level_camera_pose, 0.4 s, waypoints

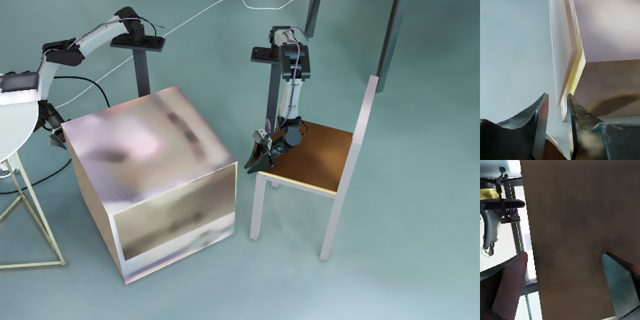R -612 1470 1453, 63 49 -60, 71 -5 70, 86. L 83 1372 1245, -88 26 -41, -43 -4 90, 21. Camera 1802, 3 73 68, 100 -4 0
R347867613563549440571495570086 L521843561412526459457496590021

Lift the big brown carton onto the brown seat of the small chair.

R347867611565556448565496576087 L514846559412527460457496590021
